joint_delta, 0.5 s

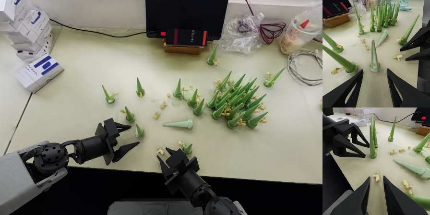R joints 32 -17 18 113 4 -13 16, 345 -41 23, 69 56 -46, 62 -78 -1, 32. L joints 5 51 -53 -106 28 8 13, 402 59 30, 40 -77 -50, -89 -46 -1, 57. Camera 263 -30 530, 43 -1 -91, -1 -100 0

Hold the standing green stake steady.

R486505503485503501500499 L511474493523493500503495
